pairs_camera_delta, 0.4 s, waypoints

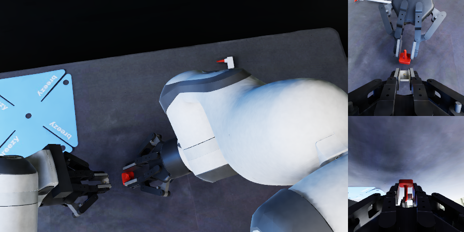R -84 122 981, -76 35 55, 15 91 -38, 23. L -150 134 961, 67 6 74, 33 87 -37, 16. Camera 1000, 0 -39 -92

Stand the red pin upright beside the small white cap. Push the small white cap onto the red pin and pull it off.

R: position x=-4 y=+9 z=+15 rotation rx=+0.1 ry=+0.2 rz=-0.1 grip=-23 | L: position x=+0 y=+0 z=+0 grip=-15
